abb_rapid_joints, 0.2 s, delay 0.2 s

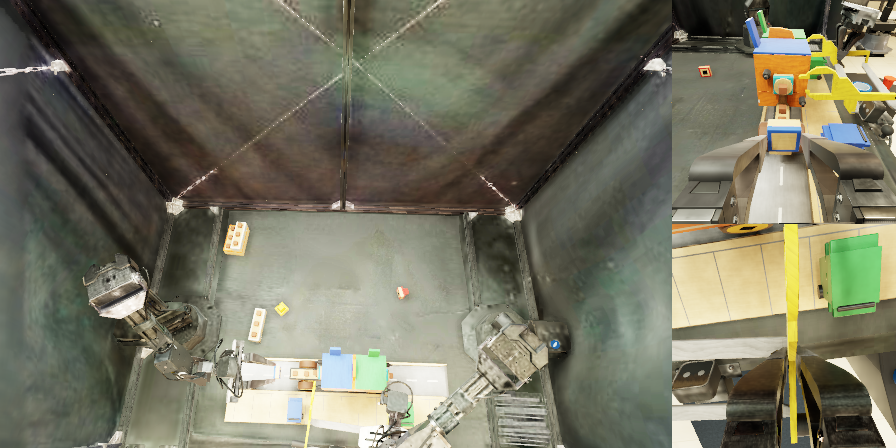R joints 40 21 -5 -8 80 139, -260 -123 100, 18 -1 -98, -11 -99 -1, 5. L joints -59 -11 72 109 60 -153, -124 183 122, 1 -96 -28, -100 -2 2, 30. Camera -224 7 1240, 44 1 -90, 3 -100 0
T_ROB_R: MoveAbsJ [40.1,21.3,-5.3,-7.8,80.3,138.6], vmax, fine, tool0;
T_ROB_R: g_MoveTo 4.8;
T_ROB_L: MoveAbsJ [-59.2,-11.0,71.6,108.9,60.5,-152.8], vmax, fine, tool0;
T_ROB_L: g_MoveTo 30.4;

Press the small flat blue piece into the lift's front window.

T_ROB_R: g_MoveTo 0.0;
T_ROB_L: MoveAbsJ [-60.3,-8.8,71.2,110.9,62.8,-153.7], vmax, fine, tool0;
T_ROB_L: g_MoveTo 0.0;
